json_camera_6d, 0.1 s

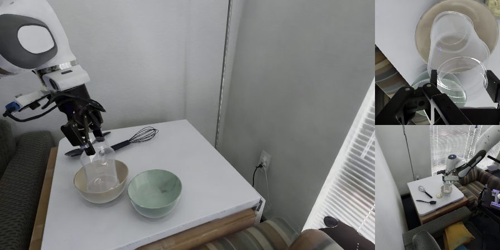R -247 55 563, 20 87 44, 4 -46 89, 60. Camera 498, 5 -89 -46
{"arm": {"position": [-0.247, 0.055, 0.563], "rotation": [-0.978, 0.164, 0.125, 0.037, -0.456, 0.889], "gripper": 0.060}}

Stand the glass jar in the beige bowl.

{"arm": {"position": [-0.246, 0.058, 0.571], "rotation": [-0.980, 0.157, 0.123, 0.039, -0.456, 0.889], "gripper": 0.020}}
